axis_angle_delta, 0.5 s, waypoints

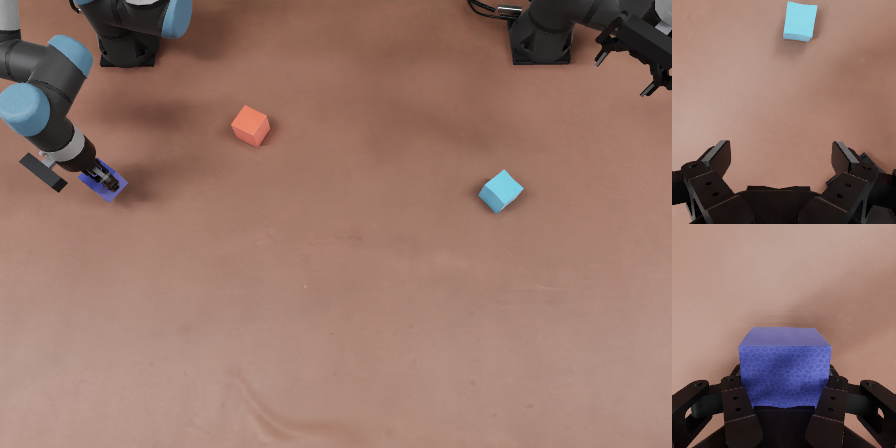R 413 -504 71, -1 0 -100, -59 -81 0, 50. L 334 517 314, 0 0 -100, -69 -72 0, 85. Camera 869 25 1047, -33 -2 -94, 0 100 -2

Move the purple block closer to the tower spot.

right position: 6.4 16.0 1.1; rotation: -0.14 -0.05 -0.99 2.5; gripper: 1.1
left position: 0.0 0.0 0.0
